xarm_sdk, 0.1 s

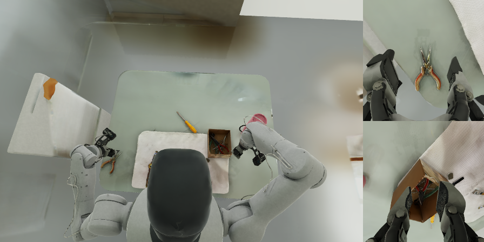R 332 -318 158, -18 6 -98, -66 73 17, 38. L 328 401 129, 40 -22 -89, -53 -85 -3, 72. Camera 65 -16 1336, 35 2 -94, 6 -100 0
right.set_servo_cartesian([332.2, -317.6, 157.5, 170.3, -5.4, -136.7])
right.set_gripper_position(267)
left.set_servo_cartesian([328.3, 401.4, 128.9, -178.1, -27.4, -32.8])
left.set_gripper_position(505)

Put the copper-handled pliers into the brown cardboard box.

right.set_servo_cartesian([289.7, -360.3, 171.8, 170.0, -4.9, -137.3])
right.set_gripper_position(268)
left.set_servo_cartesian([284.7, 420.4, 93.4, -179.5, -17.9, -36.7])
left.set_gripper_position(499)
